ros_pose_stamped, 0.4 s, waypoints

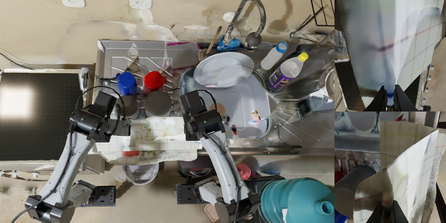R 235 -163 218, 22 -3 -98, -98 -2 -22, 9. L 234 154 207, 21 3 -98, -98 0 -21, 9. Camera 0 -4 1148, 30 -7 -95, -2 -100 7
right_pose: {position: {x: 0.2352, y: -0.1631, z: 0.2180}, orientation: {x: -0.708, y: 0.697, z: -0.086, w: 0.067}}
right_gripper: {position: 0.0087}
left_pose: {position: {x: 0.2339, y: 0.1537, z: 0.2069}, orientation: {x: -0.704, y: 0.702, z: -0.063, w: 0.085}}
left_gripper: {position: 0.0086}

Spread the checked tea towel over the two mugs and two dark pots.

right_pose: {position: {x: 0.2941, y: -0.1564, z: 0.3073}, orientation: {x: -0.689, y: 0.689, z: -0.158, w: 0.159}}
right_gripper: {position: 0.0000}
left_pose: {position: {x: 0.2908, y: 0.1584, z: 0.3054}, orientation: {x: -0.690, y: 0.688, z: -0.154, w: 0.164}}
left_gripper: {position: 0.0000}
